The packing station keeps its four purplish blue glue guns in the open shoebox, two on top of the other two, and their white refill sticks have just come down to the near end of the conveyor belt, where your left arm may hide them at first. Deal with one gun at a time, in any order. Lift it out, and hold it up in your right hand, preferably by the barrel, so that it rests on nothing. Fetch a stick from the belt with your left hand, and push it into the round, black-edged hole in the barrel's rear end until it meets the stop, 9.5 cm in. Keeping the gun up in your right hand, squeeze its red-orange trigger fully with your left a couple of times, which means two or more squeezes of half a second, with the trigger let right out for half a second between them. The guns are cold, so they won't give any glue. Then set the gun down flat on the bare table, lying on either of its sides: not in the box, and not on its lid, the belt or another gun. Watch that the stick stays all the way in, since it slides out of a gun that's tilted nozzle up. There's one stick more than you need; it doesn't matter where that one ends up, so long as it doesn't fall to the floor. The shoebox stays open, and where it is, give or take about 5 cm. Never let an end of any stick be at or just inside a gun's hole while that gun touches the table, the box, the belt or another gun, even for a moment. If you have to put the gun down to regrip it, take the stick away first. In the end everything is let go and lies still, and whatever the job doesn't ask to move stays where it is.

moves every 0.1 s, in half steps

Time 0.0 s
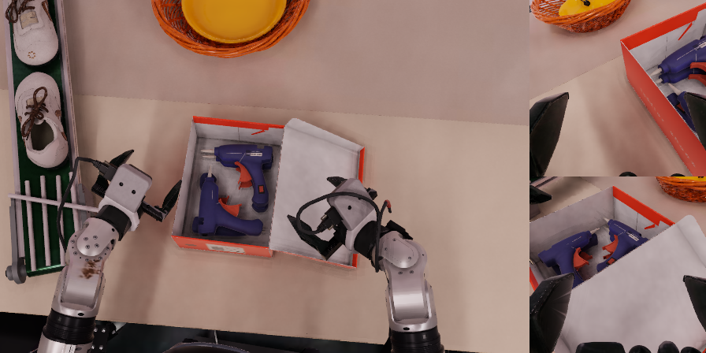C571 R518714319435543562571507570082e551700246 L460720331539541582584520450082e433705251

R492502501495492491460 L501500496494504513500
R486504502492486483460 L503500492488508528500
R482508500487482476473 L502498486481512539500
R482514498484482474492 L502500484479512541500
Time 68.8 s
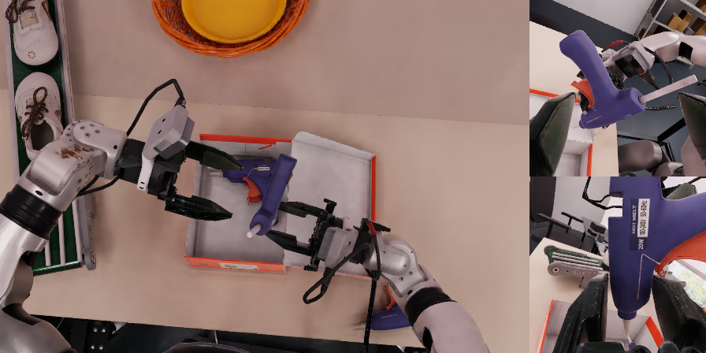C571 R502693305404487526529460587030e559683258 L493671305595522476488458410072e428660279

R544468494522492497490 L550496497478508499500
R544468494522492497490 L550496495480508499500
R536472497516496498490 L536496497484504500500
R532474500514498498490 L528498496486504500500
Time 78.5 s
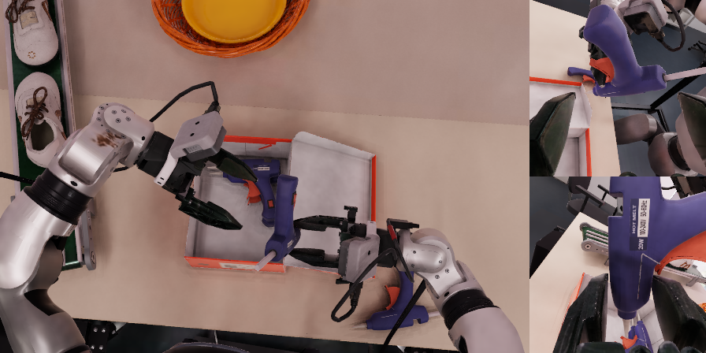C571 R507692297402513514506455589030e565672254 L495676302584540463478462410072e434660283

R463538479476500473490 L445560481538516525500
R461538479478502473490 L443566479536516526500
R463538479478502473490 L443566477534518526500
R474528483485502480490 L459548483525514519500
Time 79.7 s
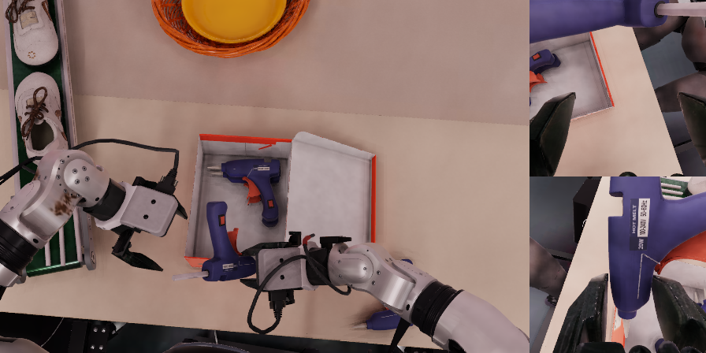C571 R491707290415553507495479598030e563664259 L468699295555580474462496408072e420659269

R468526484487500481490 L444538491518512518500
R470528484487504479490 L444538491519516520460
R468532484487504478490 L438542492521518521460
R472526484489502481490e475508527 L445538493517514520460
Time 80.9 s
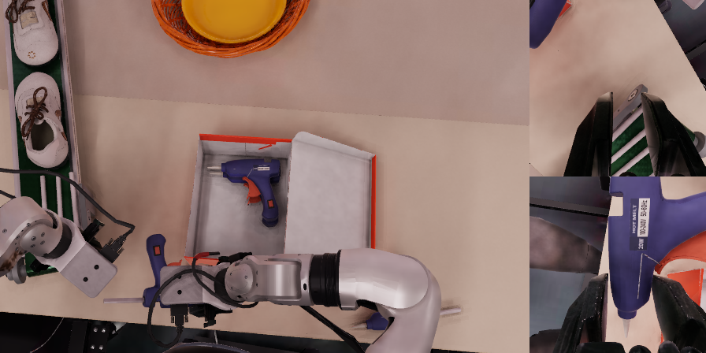C571 R472725282446584497495501600030e537667278 L437715294518598500433512427017e414655255

R466540502492512467490 L423528498524528529500
R472538504492514469490 L427524499522528527500
R476536505492514469490 L427522499524528529500
R487532506494516467490 L433522499522530527500
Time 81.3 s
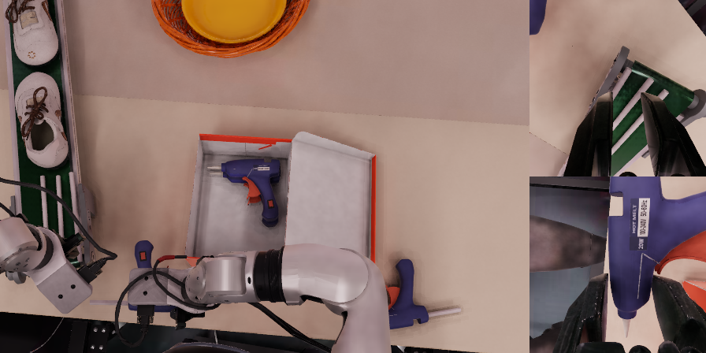C571 R466732281462593495501506600030e522669279 L426717295505599515420513442017e414653251

R491530507494514467490 L437522498522530529500
R503538508496512472490 L451520496518528526500
R505542509497508480490 L459518493515522522500
R507540507498504486490 L465516495510518517500
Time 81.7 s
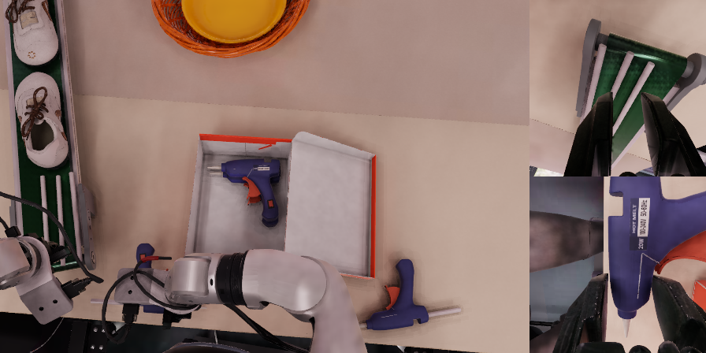C571 R465738281476597494508508599030e512671277 L420719297497596528410509457017e414651248

R505532507501502490490 L471514492508512513500
R505526509503500494490 L475514491506512513500
R503522506501500494490 L476514489506512513500
R503520504 L477514491506512513500
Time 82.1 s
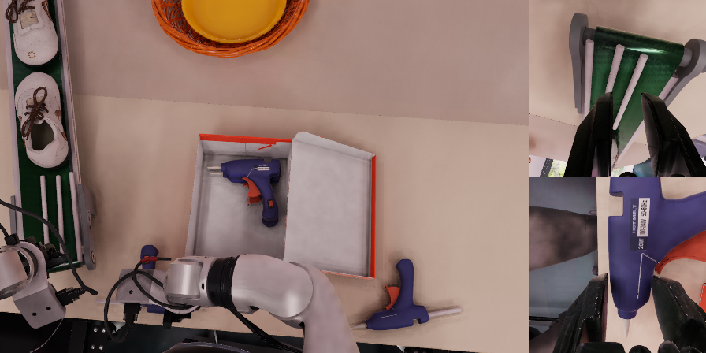C571 R465742281480598493509509599030e509673276 L418720297494594534406507465017e414650247

R503518506501500496490 L476512489506512513500
R505516505503500496490 L479512491506510511500
R503516504503498496490 L479514491510516515500
R503516504501498494490 L481518490515524520500
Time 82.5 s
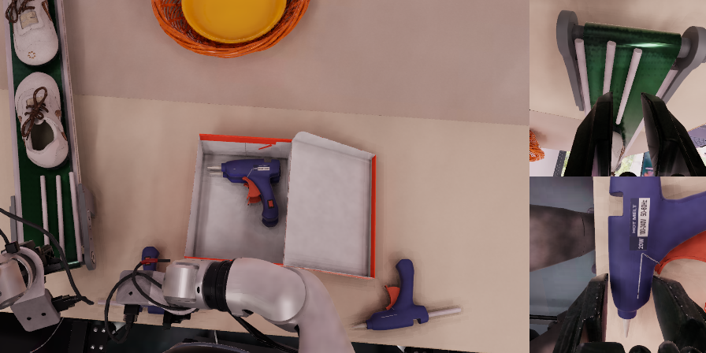C571 R465745281482598493509508599030e508674275 L416721298492591542403504474017e414649246

R503512506 L480516488510518517500
R503506506 L487512490503510510500
R503504506 L487508490
L486508486
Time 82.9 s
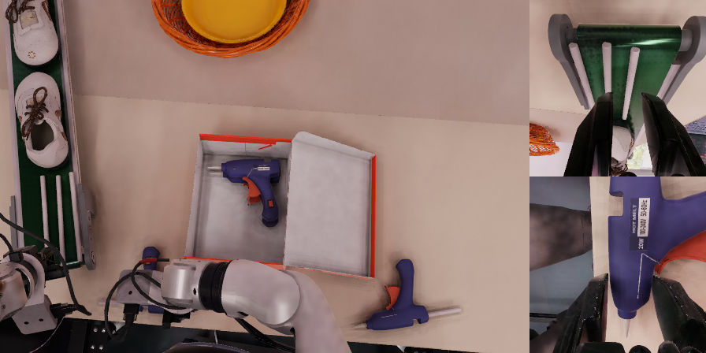C571 R465746281483598493509509599030e506675274 L416721298492588547402501481017e414648245

R502502502 L486508486497498504500
L486508486497498504500
L491508489
L493504495
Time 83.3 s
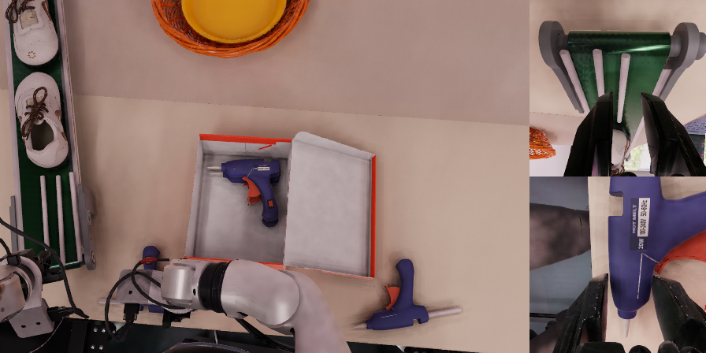C571 R465746282484598494509508599030e506675274 L415722297490588546402499481017e414648245

L497502496
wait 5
R500500502500500500514
R500500500500500500514
R500500502500500500512
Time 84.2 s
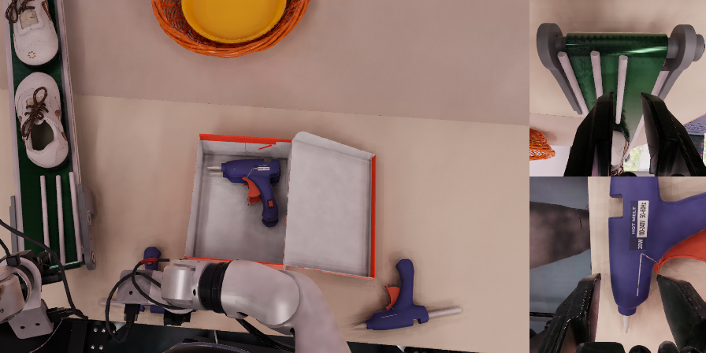C571 R465746282484598494508508599042e506675274 L414722297490588546402499480017e414648245

hold
hold
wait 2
R500470500 L499516508
R500440500 L498530516500502500500
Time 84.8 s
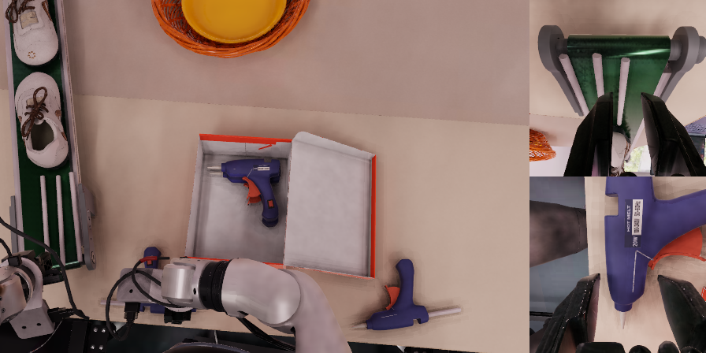C571 R466743283484599495508506599043e507674275 L415724297491589545402500481017e414649246

R497428494 L499536520
R497440492501516504493 L494528515
R498452500507530505493 L495522509
R504450514509542507500 L496518503
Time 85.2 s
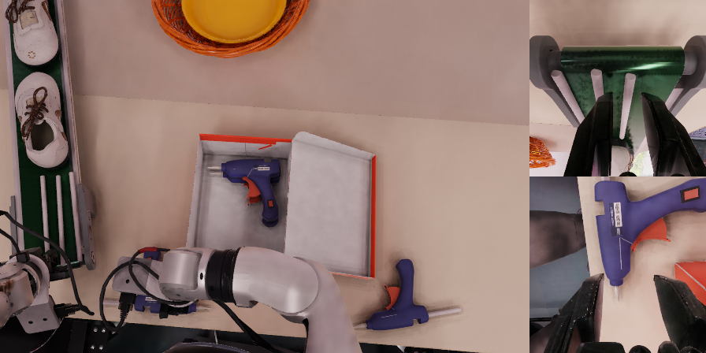C571 R466734285483599502519501598036e511669277 L415729299491589545402499482017e413653250

R505446522511542507500 L498514502
R509442537509542507500 L498510502
R510440545509542507500e521504505 L501508504
R506458529503528506500e512512500 L500504502
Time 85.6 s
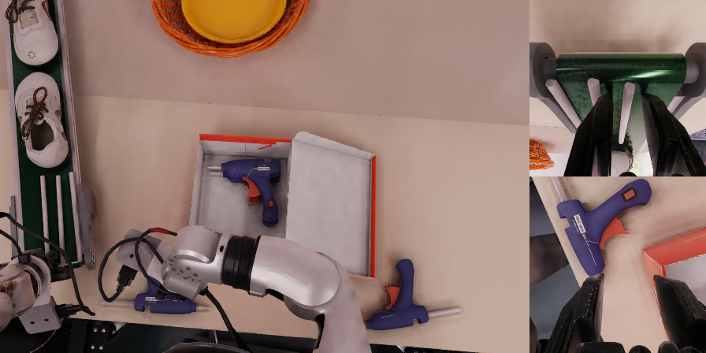C571 R468725292482597514543495590036e514668278 L415731299491589545402499481017e413654250

R511460535503528506500
R516454548507530505500
R513460541505526505500
R522466546503528506500 L500502502500502500483
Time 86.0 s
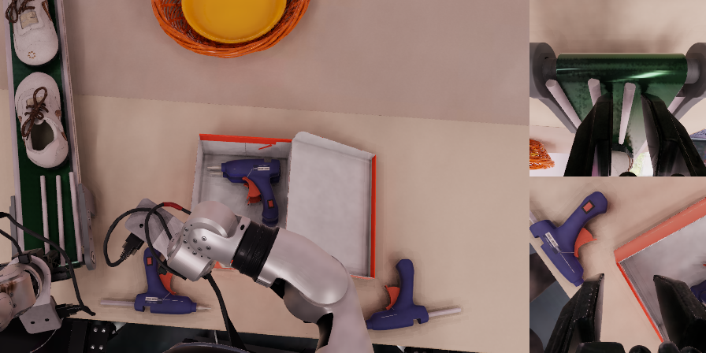C571 R472719300484596521558492581036e516670278 L415731299491588546402499481012e413654251

R531468550505532505500 L500502502500502500483
R528474541503528506500 L500502500498502500494
R530476542503528506500
R535476550505530505500
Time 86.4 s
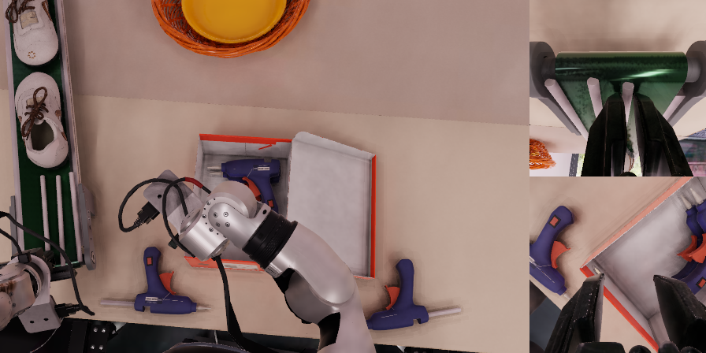C571 R476716307486596525570491571036e517671279 L414731299491588546402499482006e413654251

R532482544504526503500
R537484550506530503500 L502500498
R542484555506534501500 L501498494
R537486548506528501500 L503496494
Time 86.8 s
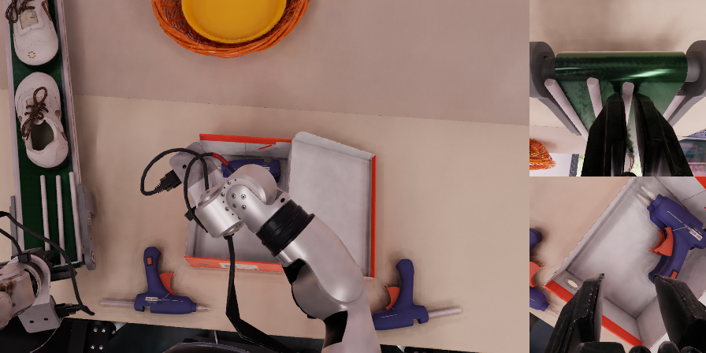C571 R484714317491595530583490554036e520669279 L414731299491589545402499482006e413654250

R542494545506530501500 L504496483
R552502546506534501500 L504498471
R541500535504528501500e502506500 L503498477
R542508531504530499500e502512498 L505498479
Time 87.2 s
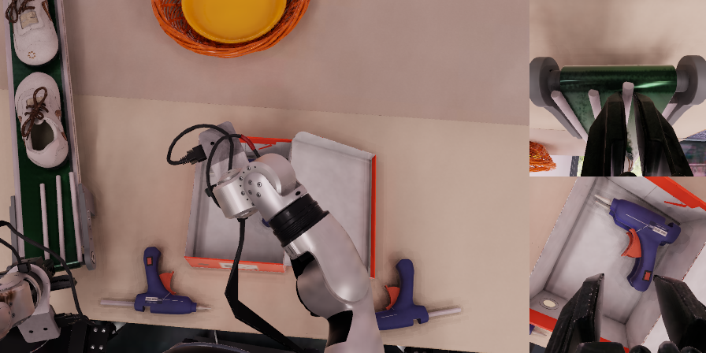C571 R492715323497594533592490538036e521669279 L415731296491589545402499482006e413652249

R551514532504536497500 L505500477
R559518533505544495500 L504500481
R554520529505546495500 L503500492
R539520517505546495500
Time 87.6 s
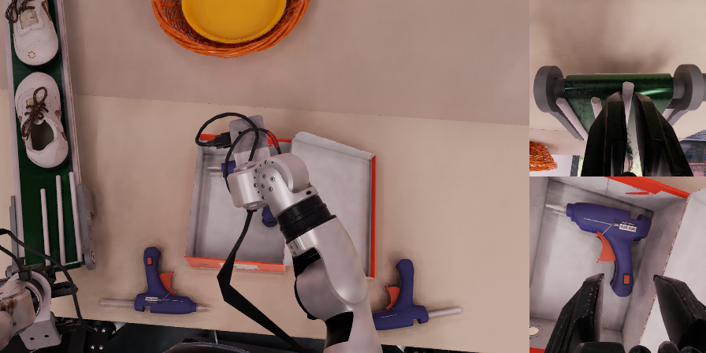C571 R501719328508594534598487514036e521671279 L415731293491589545402499482006e413652248

R526520511505544493500
R510526497503536496500 L501500496500498500514
R501526490503526496500 L501500496502498500512
R494524489504516497500 L500500498502500500508
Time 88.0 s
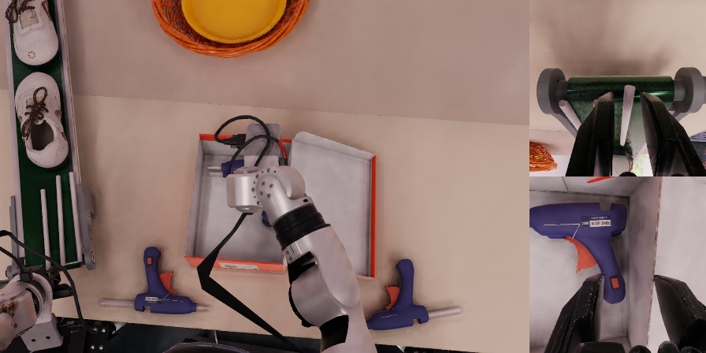C571 R505726326520593531598482492036e520676278 L416731293491589545402499482016e413652248

R487506496504506499500
R490504497504504499500
R492506497504504499500
R489508495504506499500
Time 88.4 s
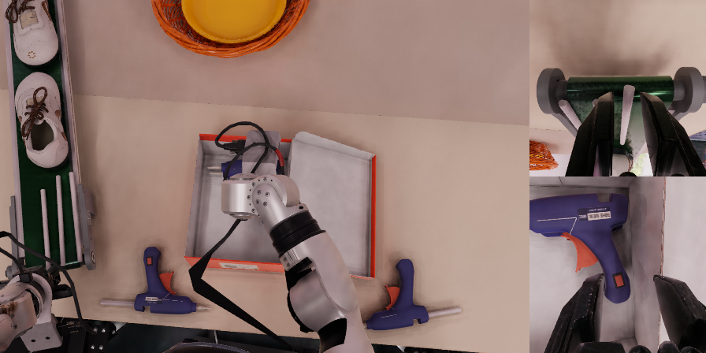C571 R504728325522593530597481487036e519679277 L416731293491588546402499482016e413652248

R490506497504504499500
R492506497504504497500
R494508497502504498500
R494504499
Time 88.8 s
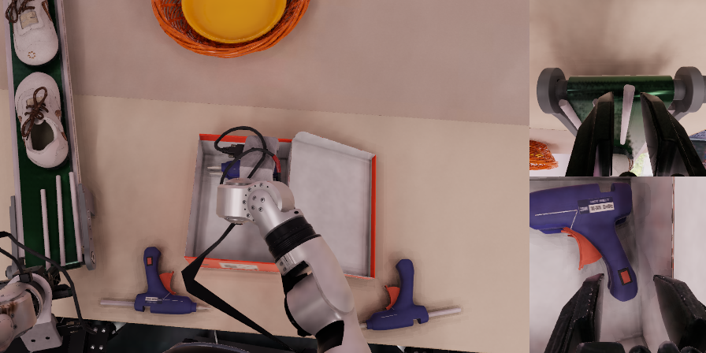C571 R504730324524593529597481483036e518680276 L416731293491588546402499482016e413652248

Re491510495
R496496503e493510495
R497494504
R499490506
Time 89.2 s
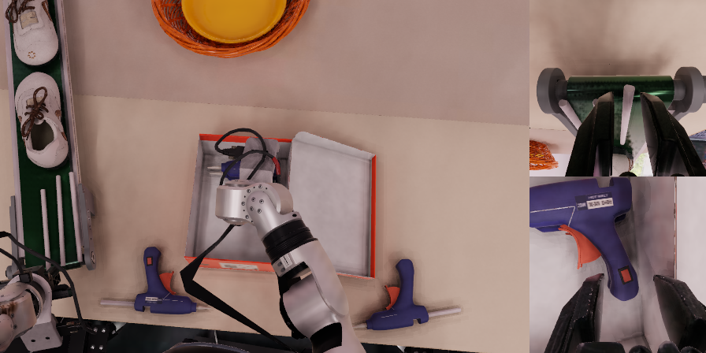C571 R504731323524593529596480482036e517681275 L416731293491588546402499482016e413652248

R497492504
R495494505
R496496503
hold
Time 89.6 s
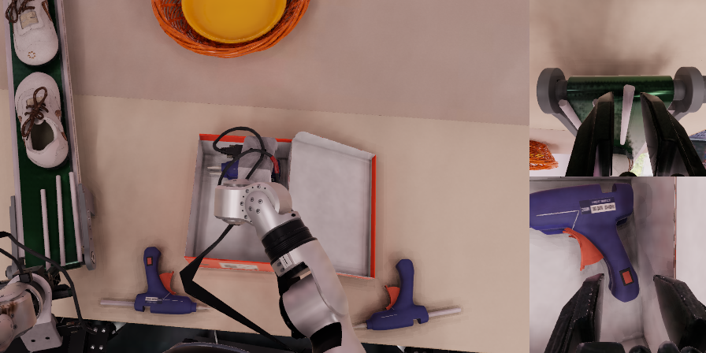C571 R503730324524592530597480483036e517681275 L416731293491588546402499482016e413652248

hold
hold
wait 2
R503512496501500496500 L500504500
R507524489501498494500 L498508500500498500500
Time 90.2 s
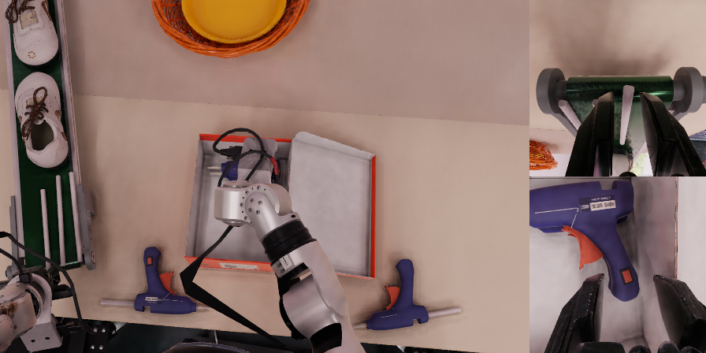C571 R503732323525592530596479483036e517682275 L416731293491588546402499482016e413652248

R509530489503496492500 L498508500
R509528489503496490500 L498506500
R507526495503498492500
R504524499
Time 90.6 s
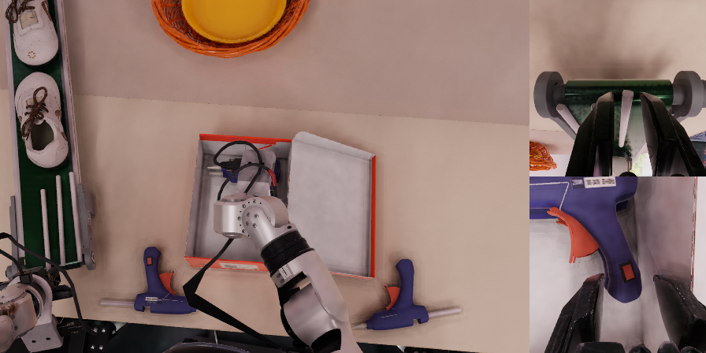C571 R504737321528591532596476485036e518686273 L415732293491588546402499482016e413652248

R504522501
R506520499
R504512501
R504508501
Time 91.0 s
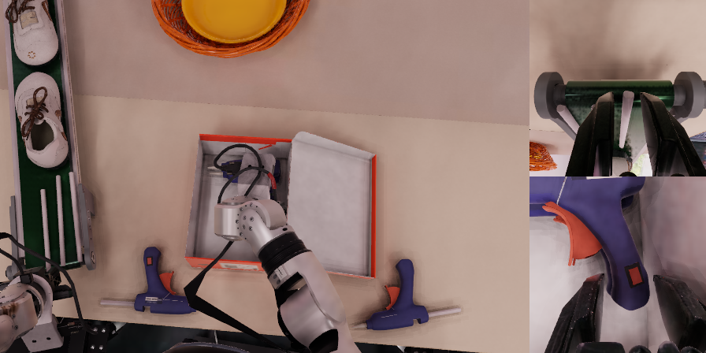C571 R504740321528591532596475485036e517686273 L416732293491588546402499482016e413652249

R504504501
R504502501
R504500501500500498465 L500500500500500500484
R504500501500500498465 L500500500500500500484
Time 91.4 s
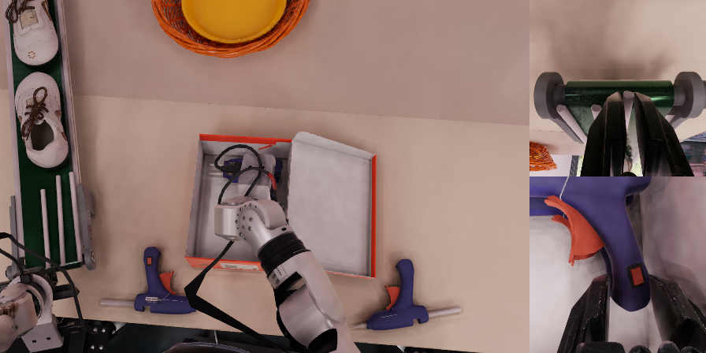C571 R505740321529591531596475485027e516686273 L416732293491588546402499482006e413652249

R502500500500500500474 L500500500500500500495
R500500500500500500474 L500500500500500500495
R500498500500500500474 L500500500500500500495
R498484500 L500476500
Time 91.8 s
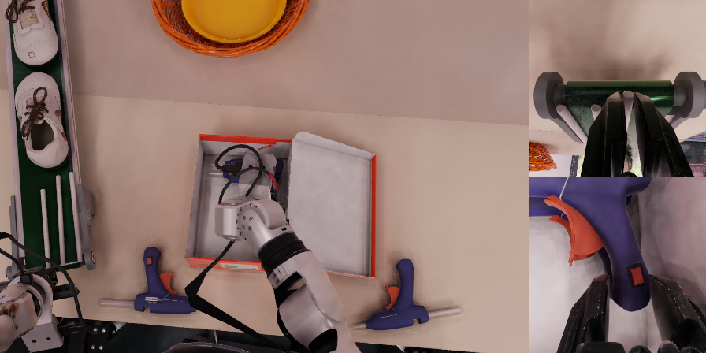C571 R505740321530590531595474485027e517685273 L415732293490588546402499482006e413652248

R494466501 L500450500
R493444509497490506490 L508448501494494489495
R494432515494478513490 L518466502489490477495
R498426518490470513490 L523478505486486472495
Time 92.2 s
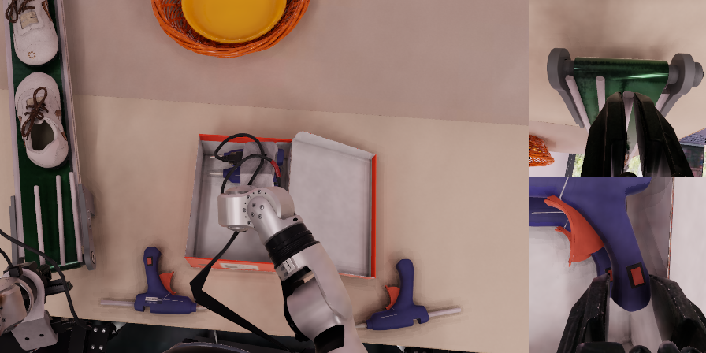C571 R506730323526591532597475492027e519683275 L416725293494591542403504478006e414648245

R496428515488468516490 L517474508486482474495
R493448507499468506490 L524470513488482471495
R494470501512468496490 L528468514488482471495
R486478504525466491490 L535468520488482471495
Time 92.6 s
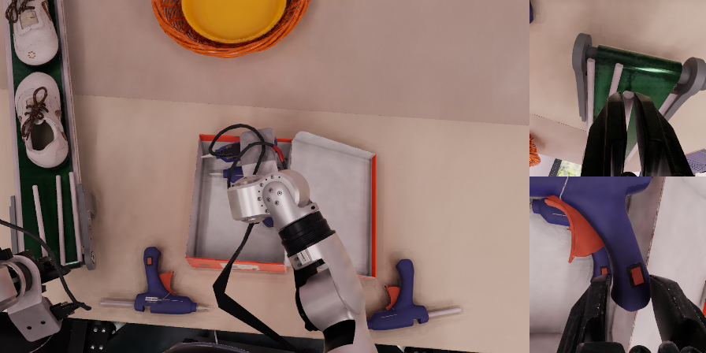C571 R505723325519591537596476510027e523680277 L419721294504594534407516466006e414648245

R487470510531466488490 L541466521488482469495
R487470512532468486490 L546462526488482469495
R490472513532468484490 L550460528488482469495
R488474516532468484490 L554458529490484469495
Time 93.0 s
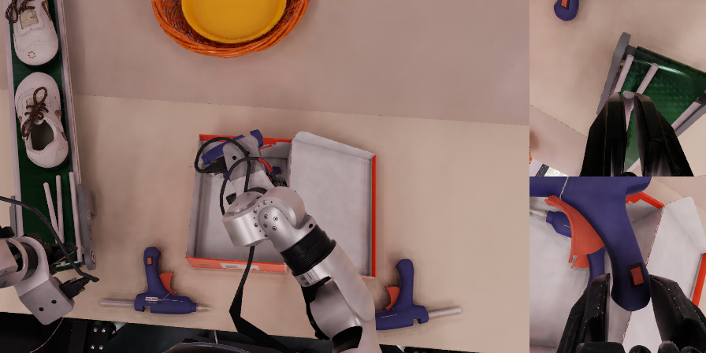C571 R503719326517581556591465524027e526684275 L426717297516595526415527455006e414650248

R488476516532470484490 L557454531490484469495
R486478516532470486490 L561450532492482471495
R486478516532470486490 L563448532492482469495
R486476514532470486490 L562440528492482469495
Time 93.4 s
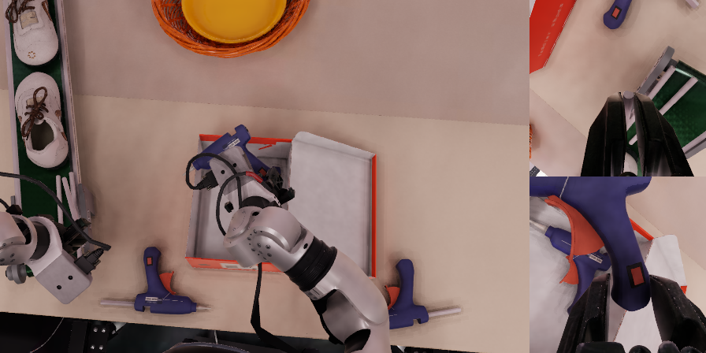C571 R501716329512568572581451532027e530686274 L435711301528594521425535444006e414653252

R485476512532470486490 L560432526492484469495
R487474508533472488490 L562426524492484469495
R488472504533472488490 L561424522490484469495
R488472500533472488490 L561422518490484469495
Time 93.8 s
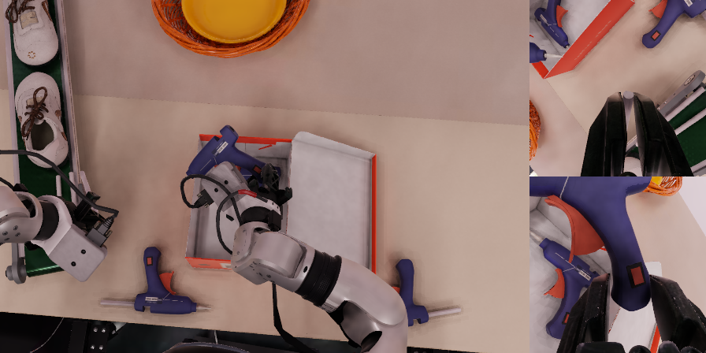C571 R500712329504553585569437536027e535685273 L445701304540590518437541434006e414654255

R488470500535472487490 L563420518490484467495
R488468498535472487490 L563420516492484467495
R488466498535472487490 L564420512492486467495
R487466496535472487490 L562418510490486469495
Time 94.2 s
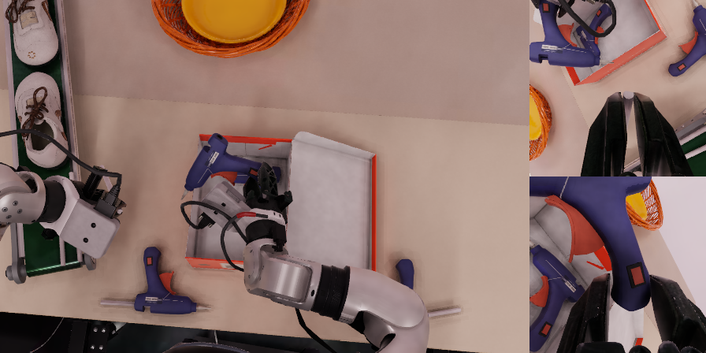C571 R498709328492537593556425535027e541684272 L454689306553583517452545425006e415654257

R487464496535472487490 L562418508490486469495
R489462493537472487490 L559418506490486469495
R489462493537472487490 L555418505490486469495
R491460491537470487490 L552416499490488469495
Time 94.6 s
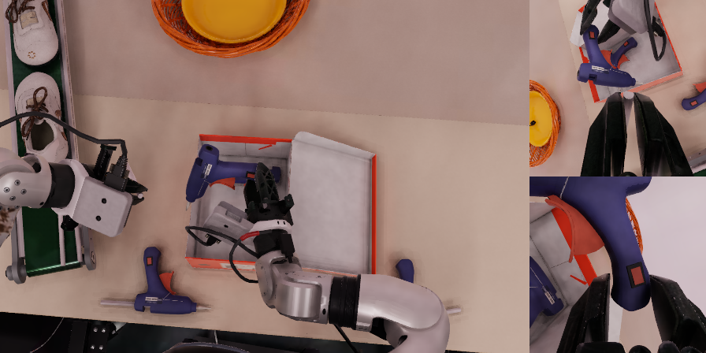C571 R497705326479521595542414528027e546680271 L463678308564575516467546417006e416654260

R489460489535470487490 L548412496490488469495
R490460487535472487490 L543410490488486469495
R488462485535472487490 L541412487488488469495
R492460487537472487490 L536418485488488469495
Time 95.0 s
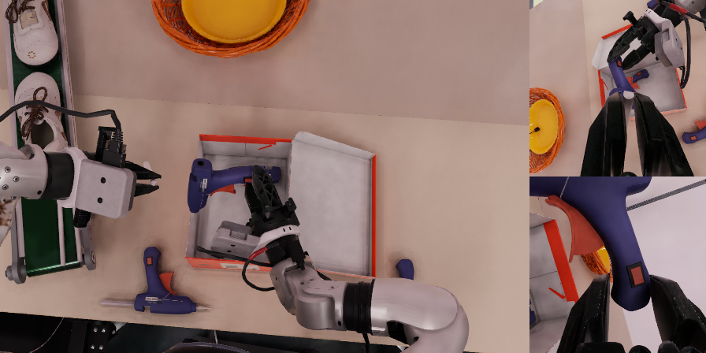C571 R496700324463506593529406518027e550676270 L470664307574565517482543411006e417652262

R492460487535472487490 L534426485488488469495
R495470491525480493490 L525446489493492479495
R496472488525480491490 L525450489493492479495
R498468488529478488490 L525448489493492475495
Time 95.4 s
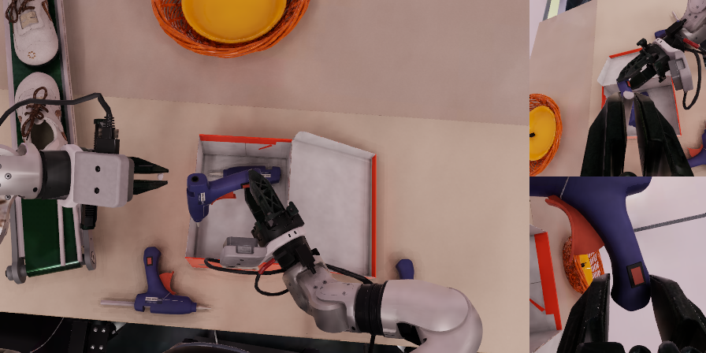C571 R495697321450496587520402508027e553673269 L474657305580557519495538408006e418651263

R500460486536476485490 L526448486492490469495
R498462482536474485490 L524456487490490469495
R498466486531478488490 L519468487493492475495
R501472490525482489490 L513480490493494479495
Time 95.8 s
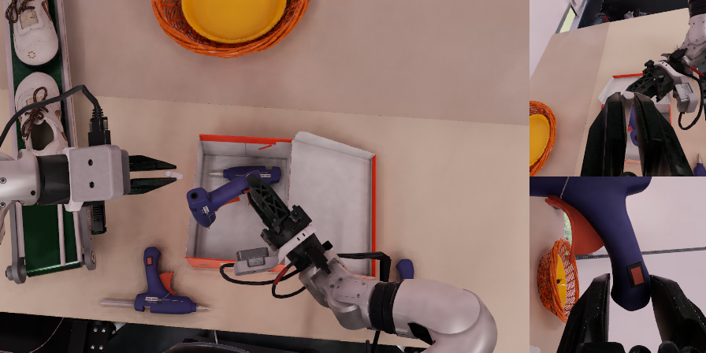C571 R494692318437488577511401493027e555669268 L477652304586546522508531405006e417651262

R501474492521486491490 L509486493496496482495
R503476492521486493490 L511486492498496482495
R504480497516492496490 L511484491500500488495
R504484501510498499490 L509484491503502492495
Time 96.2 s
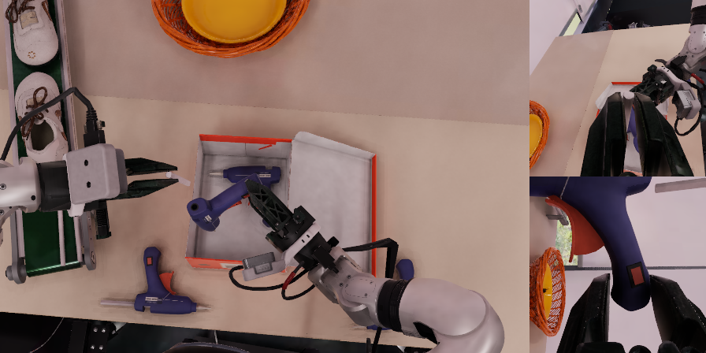C571 R494691316431485570507401486027e556667267 L478652304588541523513525404006e416651259

R505486505506502501490 L507484493505504495495
R503488506504502503490 L505484495506504497495
R503488506 L505484495506502497495
R503488506 L503486496506502497495
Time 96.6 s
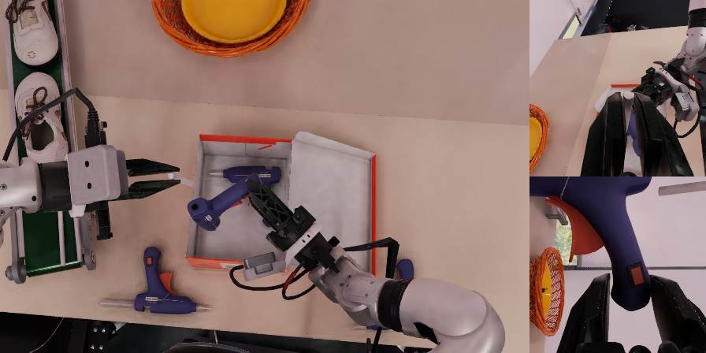C571 R494690316431485570507401485027e556666267 L478651304589540522512526404006e416651260

R503488506 L502488498
R503492504 L502492498
R502496502 L502496498
hold
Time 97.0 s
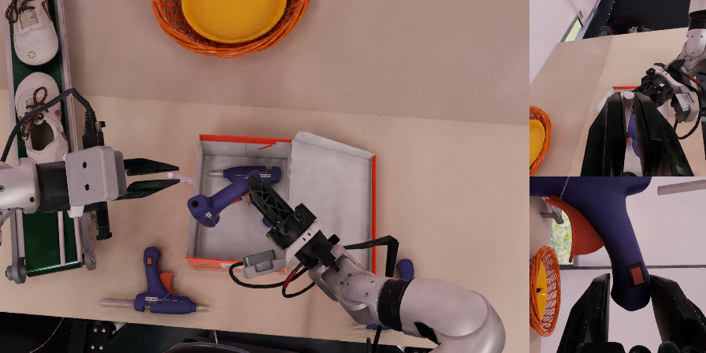C571 R495689316431483571508402484027e556666267 L478650304589539523512528405006e416651259

hold
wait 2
L496506488502500498495
L493514477503500496495
L492520469505500493495
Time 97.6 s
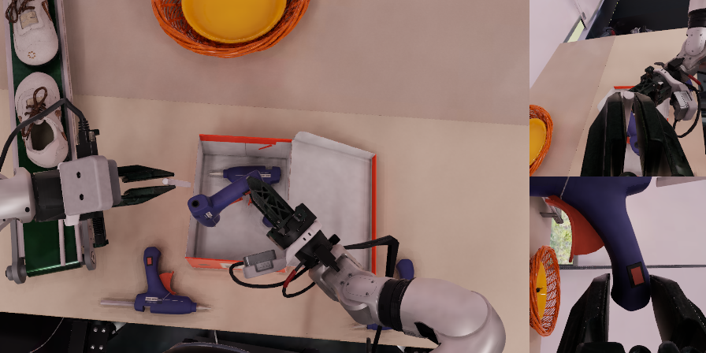C571 R495689316431483571508402484027e556666267 L477651301590537525514529405006e415650255

L498518466505504491495
L501514476503504494495
L504510485
L503512494
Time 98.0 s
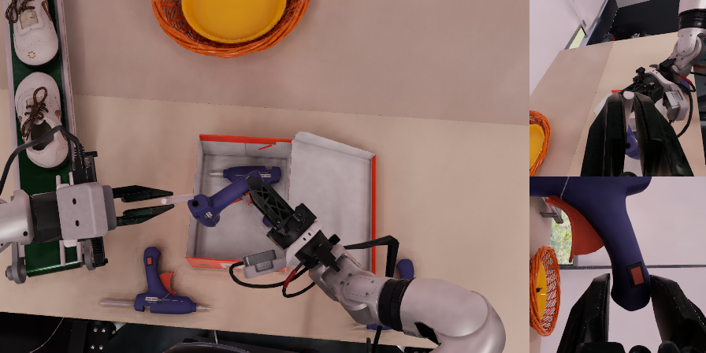C571 R495689316431483571508402484027e556666267 L477653297591534524513532406006e414649248

L500516498
L500516500
L500514500
L498514500
